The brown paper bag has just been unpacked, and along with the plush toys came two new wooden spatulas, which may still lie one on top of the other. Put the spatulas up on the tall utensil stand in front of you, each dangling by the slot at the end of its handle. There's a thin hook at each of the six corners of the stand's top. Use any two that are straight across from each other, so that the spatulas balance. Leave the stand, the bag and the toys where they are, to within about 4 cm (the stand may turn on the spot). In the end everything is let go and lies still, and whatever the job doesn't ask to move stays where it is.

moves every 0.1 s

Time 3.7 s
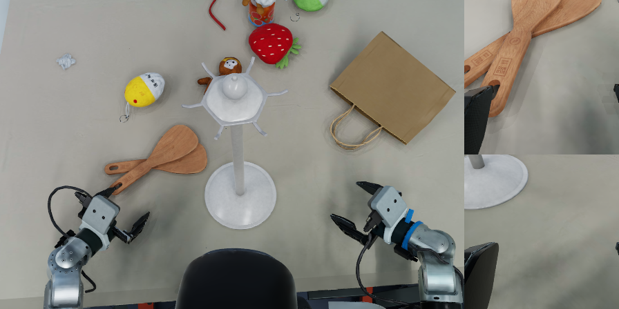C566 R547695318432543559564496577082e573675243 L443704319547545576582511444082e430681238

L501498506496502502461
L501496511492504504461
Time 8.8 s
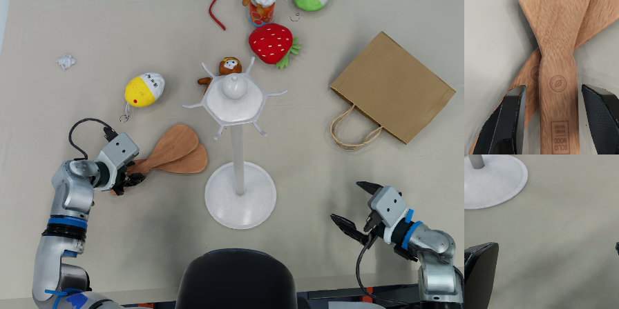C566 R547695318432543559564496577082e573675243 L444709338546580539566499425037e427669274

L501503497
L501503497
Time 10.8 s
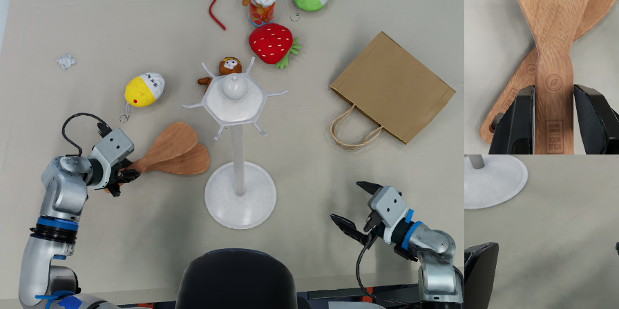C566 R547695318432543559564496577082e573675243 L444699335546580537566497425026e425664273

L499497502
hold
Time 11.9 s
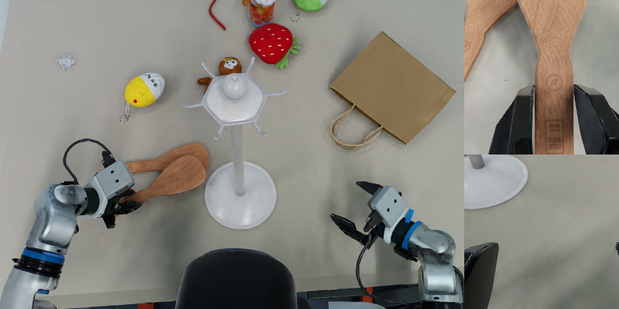C566 R547695318432543559564496577082e573675243 L447700318555579527550496413026e420663259

L518492465504516496490
L519494464504516496490
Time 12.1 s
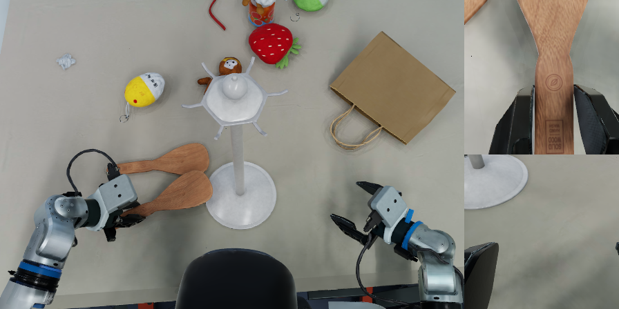C566 R547695318432543559564496577082e573675243 L450700311558578523542496409026e419663254

L514494477503511497490
L519496479503509498490
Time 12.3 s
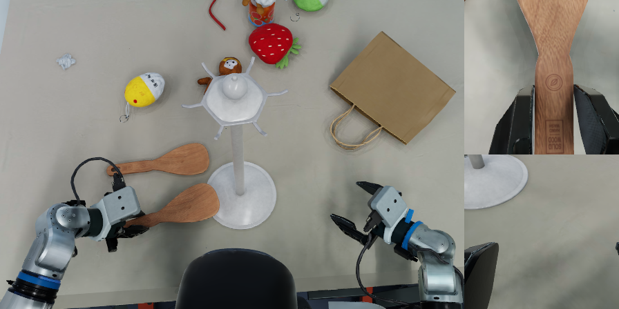C566 R547695318432543559564496577082e573675243 L453699307561577520535497406026e419663251

L525499476502509498490
L530503469500511498490
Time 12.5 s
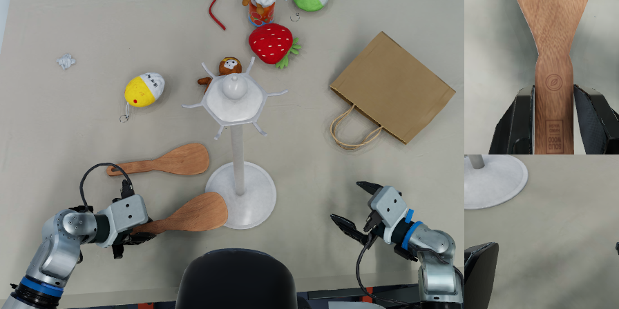C566 R547695318432543559564496577082e573675243 L458699303562576518529498404026e419663249

L522502478500508498490
L526503483499505499490
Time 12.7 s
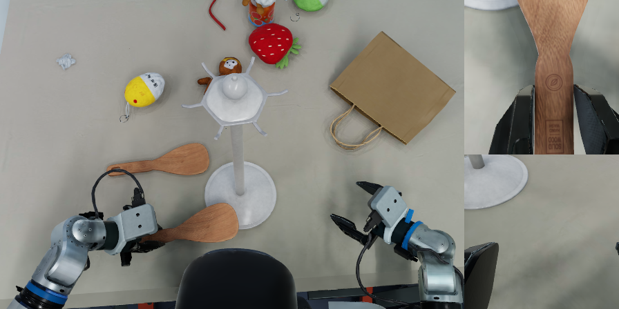C566 R547695318432543559564496577082e573675243 L462699300564576515524500403026e419663249

L532506485499504500490
L540509481497505500490
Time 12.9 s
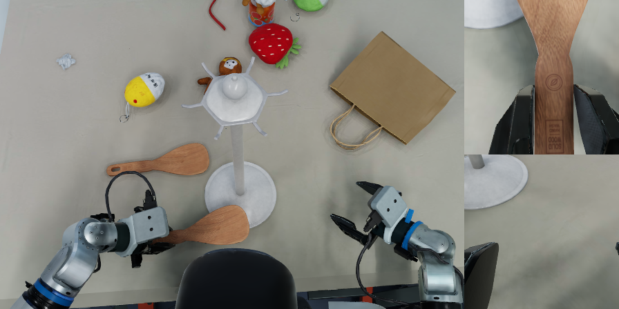C566 R547695318432543559564496577082e573675243 L468698299564575515521502402026e419664250

L529510482496503500490
L530511485495502501490
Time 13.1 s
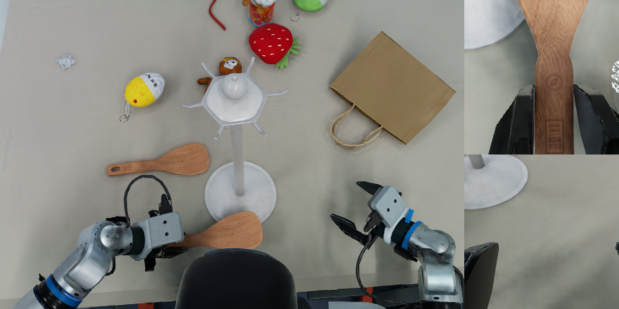C566 R547695318432543559564496577082e573675243 L473699298564576514519502402026e420665254

L534511489495501502490
L541512488495501502490
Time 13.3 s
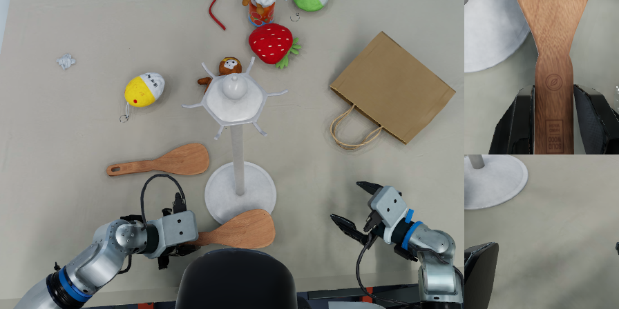C566 R547695318432543559564496577082e573675243 L480699299564575515519504402026e421668259

L529515484493500502490
L528516485493500503490e520517528
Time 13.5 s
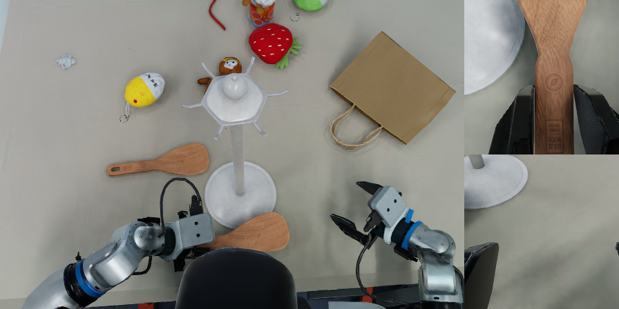C566 R547695318432543559564496577082e573675243 L486700298563576514519502402026e425672265

L531514489494501504490e528518534
L540513488494502504490
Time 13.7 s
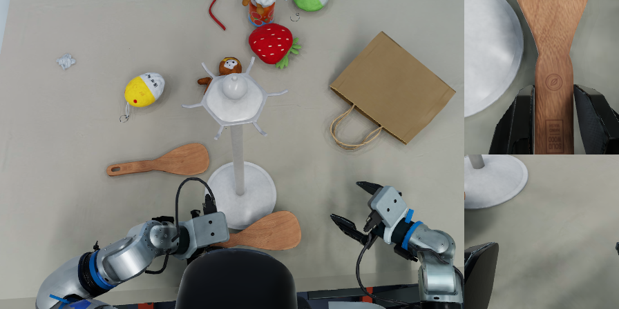C566 R547695318432543559564496577082e573675243 L492701298564576514518502402026e430675271

L527515486494501505490
L521516488495501505490
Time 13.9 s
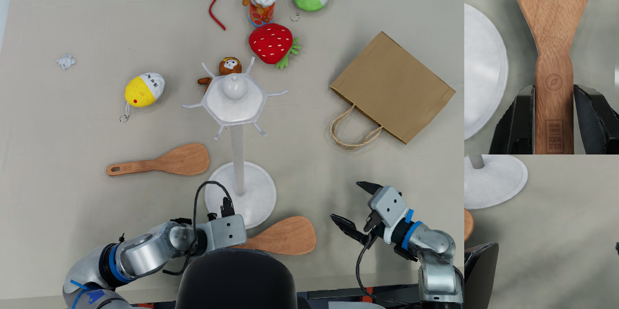C566 R547695318432543559564496577082e573675243 L498702296562578511518500402026e437679276

L518515492497501505490e524510512
L523512494498501503490
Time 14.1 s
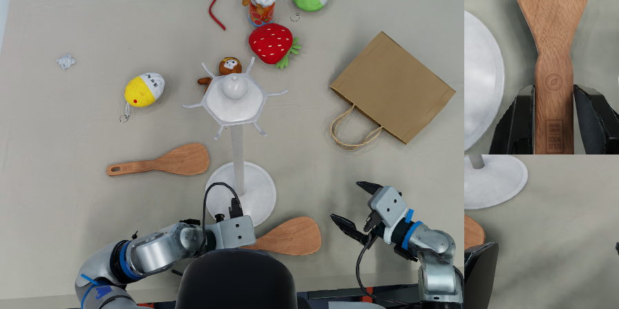C566 R547695318432543559564496577082e573675243 L501704297561579512518500402026e441680279

L519512492497501503490
L516510491497502502490
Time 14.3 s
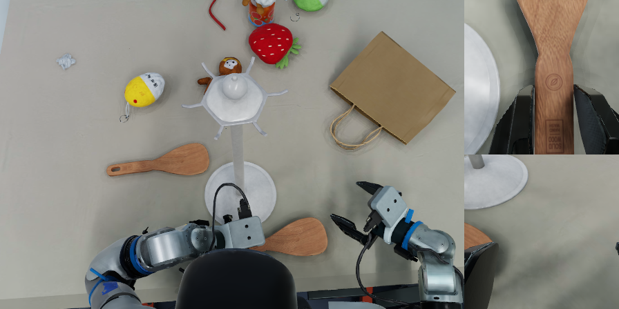C566 R547695318432543559564496577082e573675243 L504705297560579511519500402026e444681280

L513508493497502502490
L510508494498502501490
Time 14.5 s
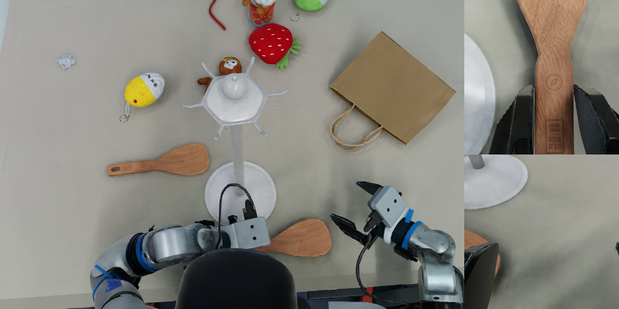C566 R547695318432543559564496577082e573675243 L506706297559580511519500402026e445681281

L507510493
L507510494
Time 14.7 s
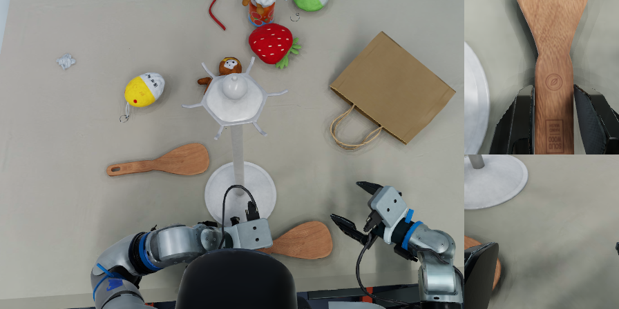C566 R547695318432543559564496577082e573675243 L507708296559580510518499402026e446681282

L507510495
L507509496e497495504
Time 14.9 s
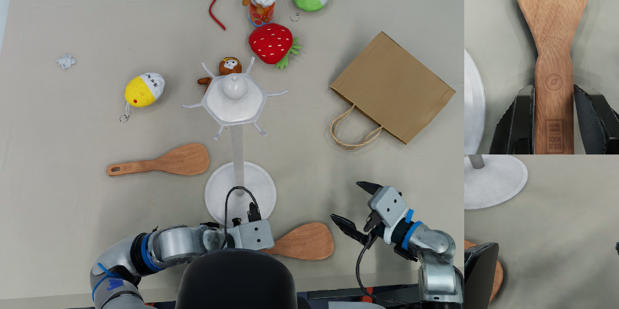C566 R547695318432543559564496577082e573675243 L507709296559580510518499402026e445681282

L505507495e496493505
L504505492498502500490
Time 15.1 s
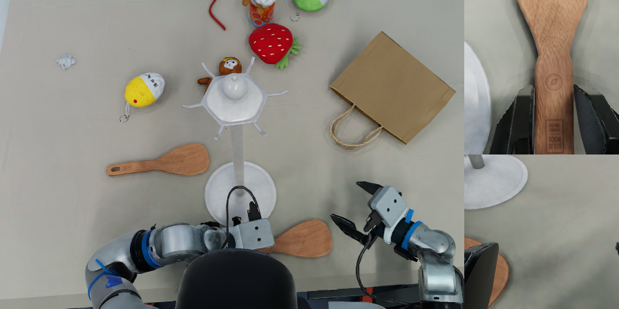C566 R547695318432543559564496577082e573675243 L507710297558581511519500402026e444679283

L505502491497502499490
L504501494
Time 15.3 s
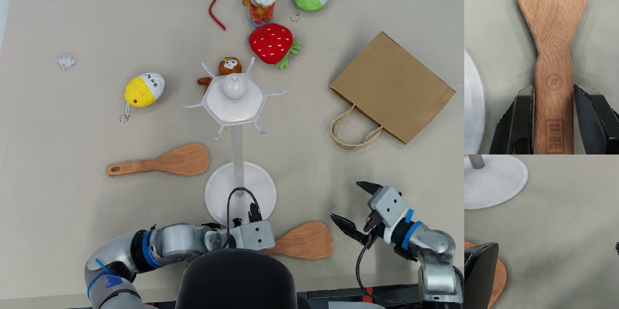C566 R547695318432543559564496577082e573675243 L508710296558581510519499402026e444679283

L504501494
L503501495
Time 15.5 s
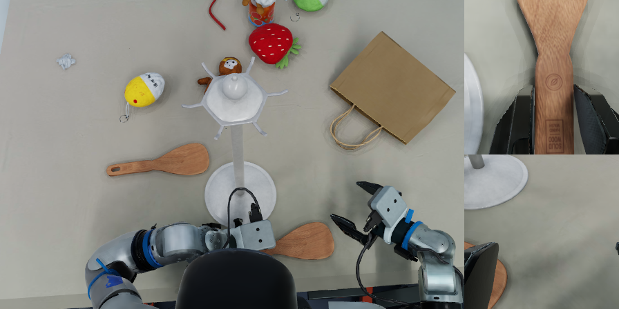C566 R547695318432543559564496577082e573675243 L508710296559580510518499402026e444679283

L502501495
L501501497
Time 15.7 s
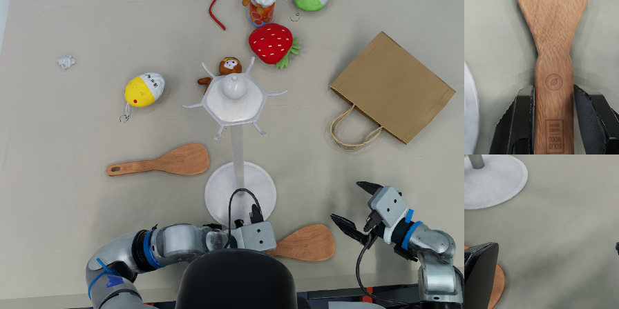C566 R547695318432543559564496577082e573675243 L508711295559580509518498402026e445679283

L501500498
hold
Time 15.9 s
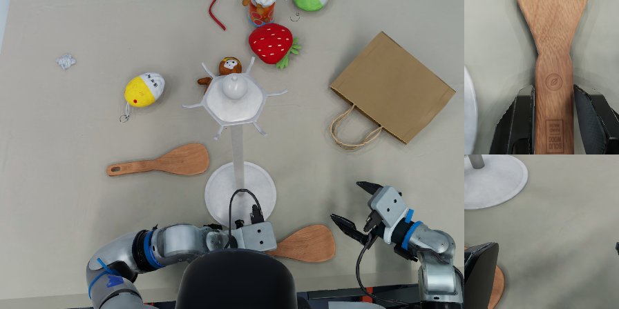C566 R547695318432543559564496577082e573675243 L509711295559580509517498402026e445679283

hold
hold
hold
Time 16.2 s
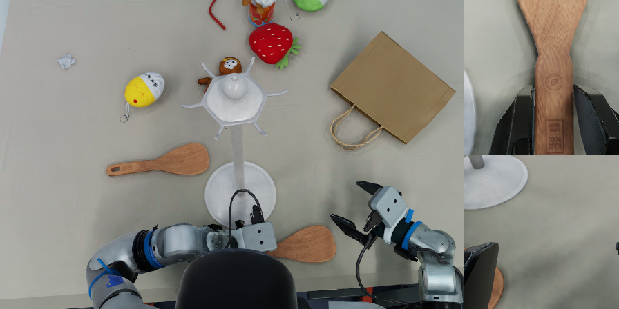C566 R547695318432543559564496577082e573675243 L509711295559580508517498401026e445679283

R500500500500500500468 L500500500500500500528
R500500500500500500468 L500500500500500500528
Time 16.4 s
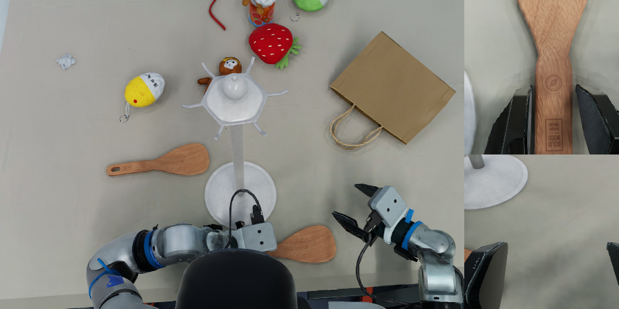C566 R547695318432543559564496577062e573675243 L509711295559580508517498401039e445679283

R500500500500500500480 L500500500500500500524
L500500500500500500505
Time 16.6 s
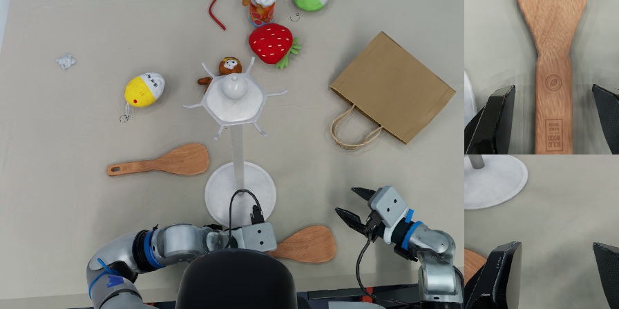C566 R547695318432543559564496577051e573675243 L509711295559580508517498401052e445679283

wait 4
L500499500
L493487500501497499500
